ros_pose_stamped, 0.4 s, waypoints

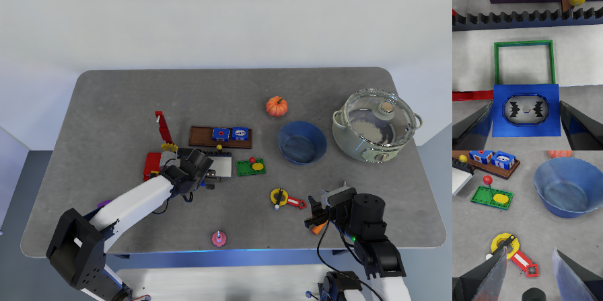R 237 -258 180, 72 25 -64, 34 -94 1, 40. L 343 91 83, 45 -3 -89, -9 -100 -1, 60. Camera -2 3 914, 47 -1 -88, -3 -100 0
right_pose: {position: {x: 0.2365, y: -0.2581, z: 0.1797}, orientation: {x: -0.892, y: -0.158, z: -0.417, w: 0.068}}
right_gripper: {position: 0.0400}
left_pose: {position: {x: 0.3433, y: 0.0906, z: 0.0832}, orientation: {x: 0.971, y: -0.045, z: 0.234, w: 0.007}}
left_gripper: {position: 0.0601}

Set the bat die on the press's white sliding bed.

right_pose: {position: {x: 0.2363, y: -0.2582, z: 0.1801}, orientation: {x: -0.892, y: -0.157, z: -0.417, w: 0.071}}
right_gripper: {position: 0.0406}
left_pose: {position: {x: 0.3509, y: 0.0937, z: 0.0951}, orientation: {x: 0.967, y: -0.032, z: 0.254, w: 0.010}}
left_gripper: {position: 0.0198}
